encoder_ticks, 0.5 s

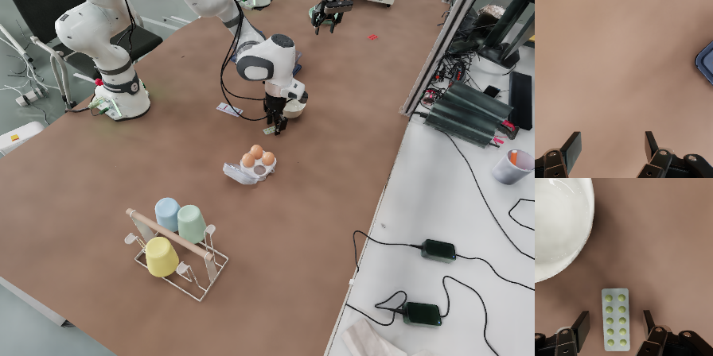R joints -2 30 18 -121 -17 148 -25, 545 -359 12, 0 0 -100, 81 -58 0, 61. L joints -9 22 -24 -115 14 134 5, 509 219 112, -1 2 -100, -71 -70 0, 70. Camera 884 -1138 848, -24 54 -81, 89 46 4
2028,2390,2251,676,1850,3735,1763,61,1942,2303,1778,735,2209,3575,2102,70

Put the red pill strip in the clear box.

2027,2385,2252,671,1851,3733,1761,61,2045,2301,1770,742,2204,3578,2408,70
